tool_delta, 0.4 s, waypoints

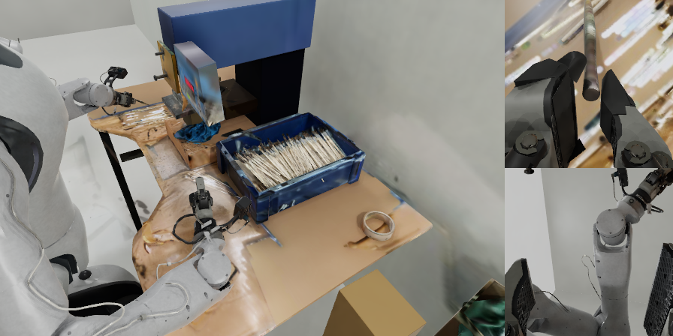R -145 605 619, -22 -24 95, -14 97 22, 63. L -504 653 1182, 23 56 80, 96 0 -27, 7. Camera 751, 0 66 75, 100 0 0

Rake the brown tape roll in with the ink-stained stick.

R500500500500500500501 L503500491500520500493
